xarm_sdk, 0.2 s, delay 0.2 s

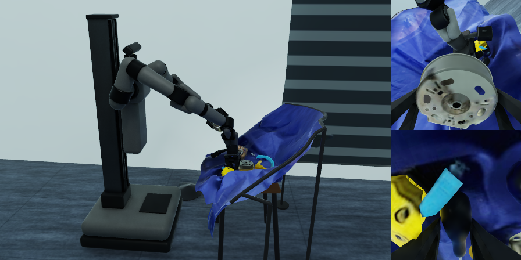R 514 -125 20, 13 -27 -95, 23 94 -24, 31. L 427 162 172, 25 -96 -14, -70 -8 -71, 77. Camera 476 -1755 830, -9 94 -34, 100 10 0
right.set_servo_cartesian([514.0, -125.1, 20.0, -166.0, 10.4, 168.8])
right.set_gripper_position(297)
left.set_servo_cartesian([427.1, 162.5, 171.8, -101.1, -43.7, -157.4])
left.set_gripper_position(724)

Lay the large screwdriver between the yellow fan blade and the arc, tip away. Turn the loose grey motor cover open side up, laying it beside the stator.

right.set_servo_cartesian([512.6, -118.9, 34.2, -165.9, 10.4, 169.2])
right.set_gripper_position(294)
left.set_servo_cartesian([427.2, 162.4, 172.0, -101.1, -43.7, -157.4])
left.set_gripper_position(564)
